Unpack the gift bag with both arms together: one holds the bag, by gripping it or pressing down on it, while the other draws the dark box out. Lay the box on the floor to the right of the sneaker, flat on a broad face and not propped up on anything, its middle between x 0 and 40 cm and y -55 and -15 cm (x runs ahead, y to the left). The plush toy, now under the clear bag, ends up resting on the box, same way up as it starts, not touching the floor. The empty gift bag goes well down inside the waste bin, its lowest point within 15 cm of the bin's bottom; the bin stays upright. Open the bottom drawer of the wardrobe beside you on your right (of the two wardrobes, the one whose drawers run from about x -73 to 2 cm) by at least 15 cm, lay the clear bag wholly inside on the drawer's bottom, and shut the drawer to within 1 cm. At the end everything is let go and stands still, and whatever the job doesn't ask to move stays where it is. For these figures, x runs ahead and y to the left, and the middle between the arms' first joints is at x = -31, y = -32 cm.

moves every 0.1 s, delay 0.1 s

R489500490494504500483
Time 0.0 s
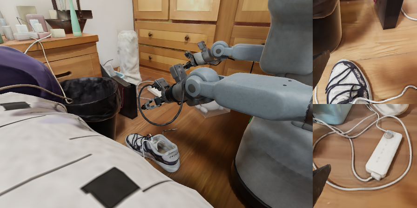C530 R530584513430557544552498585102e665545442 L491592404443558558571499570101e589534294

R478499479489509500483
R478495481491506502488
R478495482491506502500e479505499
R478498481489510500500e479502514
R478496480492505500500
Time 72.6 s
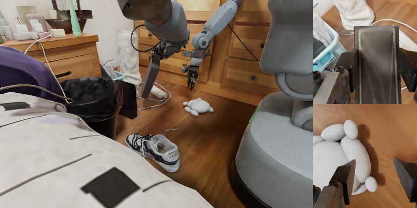C530 R554612499491600501478497598047e621468511 L497557476476548584594532509040e491488336

R538505511502492495500 L519516492499511504490
R525503506500496496500 L512512494499507502490
R523503506500496497500 L511512495499507502490
R528504508501494497500e494488499 L515512495500510503490
R538506509501494495500e493487498 L518517492499511503490
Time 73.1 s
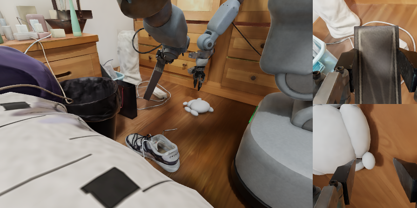C530 R569615503497600502468497595047e620463511 L505563475487547587592538493040e491487335

R525503506501495496500 L510512493499506502490
R508500503 L515514493499509504490
L524518492499515506490
Re489494497 L529525489498517506490e501503500
Re487493496 L528524490498517506490e501504502
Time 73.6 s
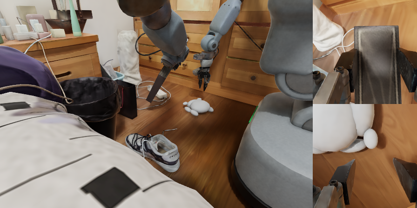C530 R575616504500600502464498593047e619460511 L514570473503548588583547472040e490487336

R500499502 L528524490498517505490
L529523490498517506490
L527525489499515507490
Re489495496 L526526488501514507490
Re487494496 L523530486502510507490
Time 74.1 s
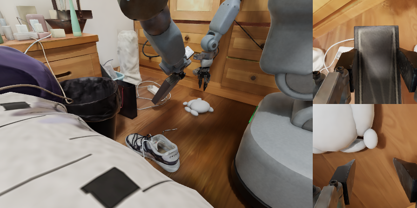C530 R575616504500600502464498593047e616458510 L528580470521549584565558450040e491489339

L519534484503506507490
L514525487502503504490e506516498
L513526486503501504490e508520495
L512527487507500507490
L513527486504500505490
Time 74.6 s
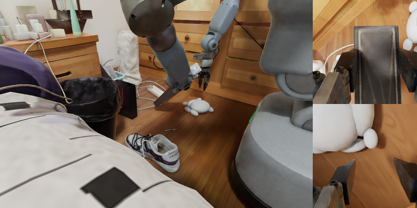C530 R576615504500600502463498593047e614457509 L535591466519543588553571454040e494498340

Re491496497 L514530483503500504490
Re491496497 L512530485506500507490
L513531484504500505490
L513529484504500506490
L510525487506500508490
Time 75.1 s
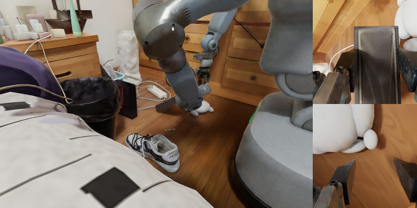C530 R575615504500600503463498593047e612456509 L540602461514535593544582462040e500509341

L512527485505500506490
L507519488502500503490e511516496
L504515490502500503490e510513496
L502512494504500504490
L504514493503500504490
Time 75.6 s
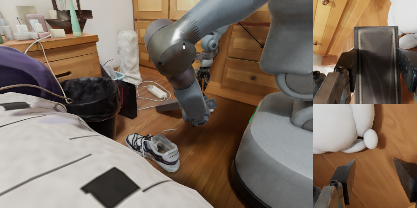C530 R575615504500600502463498593047e611456508 L545609457511528595536588470040e506518341

Re494498498 L504513493502500503490
Re494498498 L504512493501500502490
L504511493501500502490
L504509494501501502490
L504510494501501502490
